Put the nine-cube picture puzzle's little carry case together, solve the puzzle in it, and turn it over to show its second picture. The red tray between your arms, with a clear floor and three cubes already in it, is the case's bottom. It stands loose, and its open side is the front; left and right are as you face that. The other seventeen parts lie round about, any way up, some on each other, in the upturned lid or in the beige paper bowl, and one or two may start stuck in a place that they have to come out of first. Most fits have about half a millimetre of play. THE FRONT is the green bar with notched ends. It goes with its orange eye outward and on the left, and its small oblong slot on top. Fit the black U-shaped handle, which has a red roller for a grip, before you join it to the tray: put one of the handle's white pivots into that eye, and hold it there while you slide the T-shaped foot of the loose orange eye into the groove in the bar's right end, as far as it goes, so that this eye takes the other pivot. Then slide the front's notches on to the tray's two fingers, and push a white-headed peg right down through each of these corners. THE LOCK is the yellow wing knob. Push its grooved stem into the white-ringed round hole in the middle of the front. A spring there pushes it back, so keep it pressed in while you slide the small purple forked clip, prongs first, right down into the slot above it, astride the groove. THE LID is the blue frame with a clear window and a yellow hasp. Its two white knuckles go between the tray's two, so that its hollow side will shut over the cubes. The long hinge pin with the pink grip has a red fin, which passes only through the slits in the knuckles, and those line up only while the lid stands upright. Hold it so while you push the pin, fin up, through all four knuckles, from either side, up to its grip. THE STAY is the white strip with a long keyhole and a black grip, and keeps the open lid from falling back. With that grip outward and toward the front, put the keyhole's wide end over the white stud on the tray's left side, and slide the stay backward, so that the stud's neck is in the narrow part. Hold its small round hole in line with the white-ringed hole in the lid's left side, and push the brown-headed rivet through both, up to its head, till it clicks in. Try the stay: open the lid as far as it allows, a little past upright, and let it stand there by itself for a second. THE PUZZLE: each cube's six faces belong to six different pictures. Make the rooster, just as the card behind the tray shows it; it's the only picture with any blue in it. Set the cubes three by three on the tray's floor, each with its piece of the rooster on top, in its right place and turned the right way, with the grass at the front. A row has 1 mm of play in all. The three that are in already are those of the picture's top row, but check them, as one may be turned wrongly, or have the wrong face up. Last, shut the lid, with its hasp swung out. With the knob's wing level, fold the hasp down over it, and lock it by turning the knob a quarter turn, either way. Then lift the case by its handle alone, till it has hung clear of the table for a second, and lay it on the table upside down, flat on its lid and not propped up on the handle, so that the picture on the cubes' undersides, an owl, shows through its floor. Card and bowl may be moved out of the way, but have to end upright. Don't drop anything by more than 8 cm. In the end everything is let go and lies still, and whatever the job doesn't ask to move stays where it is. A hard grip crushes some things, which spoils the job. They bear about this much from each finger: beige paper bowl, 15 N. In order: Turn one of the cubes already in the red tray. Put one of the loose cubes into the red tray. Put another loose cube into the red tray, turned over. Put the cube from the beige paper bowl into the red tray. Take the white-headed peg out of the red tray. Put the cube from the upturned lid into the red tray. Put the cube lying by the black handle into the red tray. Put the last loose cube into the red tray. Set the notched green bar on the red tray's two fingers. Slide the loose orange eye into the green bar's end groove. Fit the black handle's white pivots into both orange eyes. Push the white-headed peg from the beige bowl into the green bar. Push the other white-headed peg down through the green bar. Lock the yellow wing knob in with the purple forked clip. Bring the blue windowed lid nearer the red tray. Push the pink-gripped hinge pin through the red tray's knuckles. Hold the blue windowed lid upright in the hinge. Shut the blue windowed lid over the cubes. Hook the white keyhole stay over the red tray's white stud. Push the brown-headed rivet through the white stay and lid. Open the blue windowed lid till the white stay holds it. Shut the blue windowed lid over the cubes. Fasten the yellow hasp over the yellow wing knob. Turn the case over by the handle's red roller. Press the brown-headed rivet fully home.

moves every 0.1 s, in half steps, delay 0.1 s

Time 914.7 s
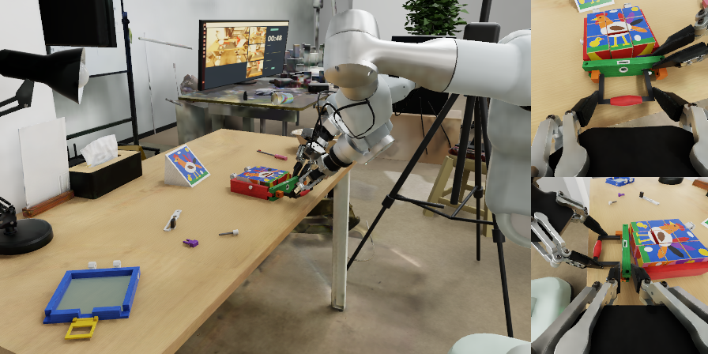C520 R524614562450557435420498560021e645537622 L519619546446573542560498580087e536515445

R521472532
R520470530 L502500499
R516490517497508503479
R511510506494518507479
